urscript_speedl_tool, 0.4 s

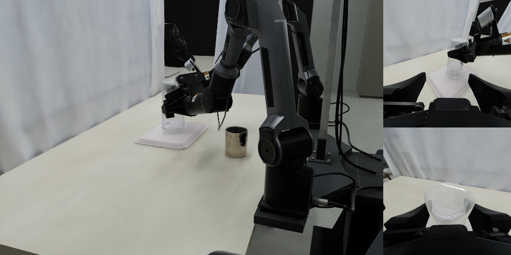R -77 275 1168, -94 34 -1, -1 0 100, 73. L -37 282 1025, -45 30 84, 88 0 48, 99. Camera 425, 0 32 95, 100 1 0

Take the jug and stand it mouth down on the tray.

speedl(in_tool([-0.025, 0.003, 0.009, 0.00, 0.00, 0.00]), a=5) # right
rq_move(132) # right
speedl(in_tool([0.000, 0.000, 0.000, 0.00, 0.00, 0.00]), a=5) # left
rq_move(0) # left
